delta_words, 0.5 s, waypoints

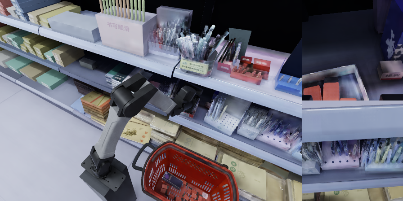R 492 475 214, 43 65 63, 84 -2 -55, 73. L 209 688 592, 56 49 67, 76 1 -65, 19. Camera 1287, -1 73 68, 100 1 0

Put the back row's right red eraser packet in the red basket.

R tipaway 0 L left 2 up 36 near 4 tipaway 7 tipright 6 close 13
